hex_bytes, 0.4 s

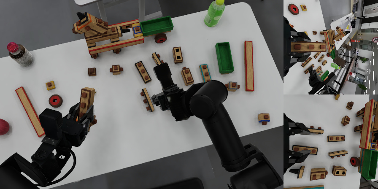R 78 971 277, -17 91 38, 91 0 40, 49. L -174 804 186, 33 48 81, 94 -16 -29, 31. Camera 1045, 0 96 28, 100 0 0

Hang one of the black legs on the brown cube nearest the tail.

7F98C786C7AD7098E1883800800800800800800FFF
